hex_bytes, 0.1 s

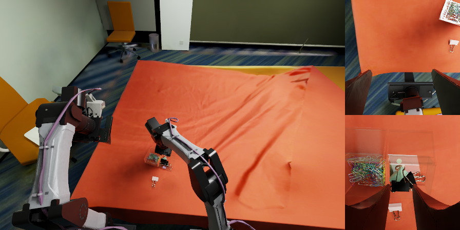R -36 735 430, 10 92 37, 95 1 -30, 32. L -296 524 367, 3 89 46, 100 -1 -5, 87. Camera 823, 0 72 70, 100 -1 0

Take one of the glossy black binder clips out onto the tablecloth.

7FF7FB81A8127EE802C02800800800800800800000
